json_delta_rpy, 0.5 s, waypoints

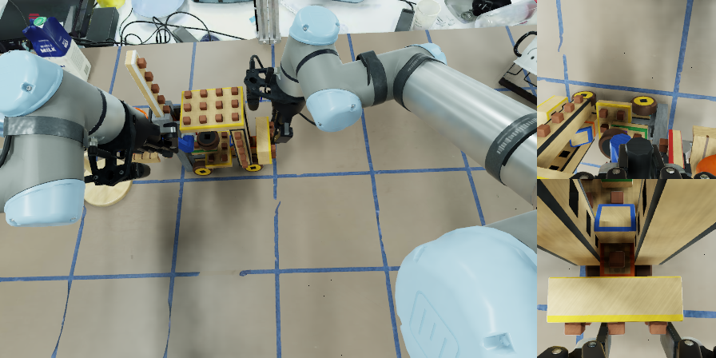R 623 -9 103, -1 25 -97, 100 4 0, 46. L 519 200 223, 26 -22 -94, -3 97 -24, 21. Camera 177 -20 802, 42 4 -91, -2 -100 -5

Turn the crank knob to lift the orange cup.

{"right": {"position": {"x": -0.3, "y": 20.2, "z": -0.1}, "rotation": {"roll": 0.1, "pitch": -0.1, "yaw": 0.0}, "grip": 0.06}, "left": {"position": {"x": -0.2, "y": 18.8, "z": 0.3}, "rotation": {"roll": 0.1, "pitch": 0.1, "yaw": -0.1}, "grip": 0.00}}
